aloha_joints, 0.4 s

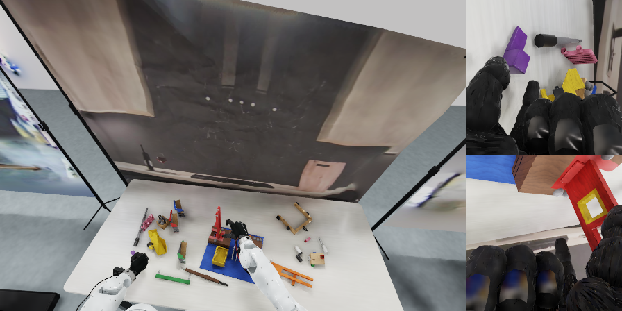R joints -76 -72 50 -89 -47 16 3, 508 9 113, 15 81 -56, -98 18 -1, 54, tips -18 -108 188, -18 -178 187, -4 -125 121, 9 -127 110, 20 -126 101. L joints 125 -30 -88 -89 127 8 15, 364 489 35, 39 50 -77, 80 -60 2, 34, tips -1 119 187, -4 169 185, 1 125 124, 13 124 111, 23 124 101. Camera -57 -39 1274, 71 3 -71, 5 -100 1
[2.181, -0.530, -1.529, -1.558, 2.211, 0.140, 0.265, 0.36, -0.001, 0.119, 0.187, -0.004, 0.169, 0.185, 0.001, 0.125, 0.124, 0.013, 0.124, 0.111, 0.023, 0.124, 0.101, -1.322, -1.248, 0.870, -1.559, -0.822, 0.288, 0.055, 0.57, -0.018, -0.108, 0.188, -0.018, -0.178, 0.187, -0.004, -0.125, 0.121, 0.009, -0.127, 0.110, 0.020, -0.126, 0.101]

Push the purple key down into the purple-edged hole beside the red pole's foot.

[2.095, -0.557, -1.478, -1.477, 2.229, 0.147, 0.304, 0.36, -0.001, 0.119, 0.187, -0.004, 0.169, 0.185, 0.001, 0.125, 0.124, 0.013, 0.124, 0.111, 0.023, 0.124, 0.101, -1.322, -1.248, 0.870, -1.559, -0.822, 0.288, 0.055, 0.61, -0.018, -0.108, 0.188, -0.018, -0.178, 0.187, -0.004, -0.125, 0.121, 0.009, -0.127, 0.110, 0.020, -0.126, 0.100]
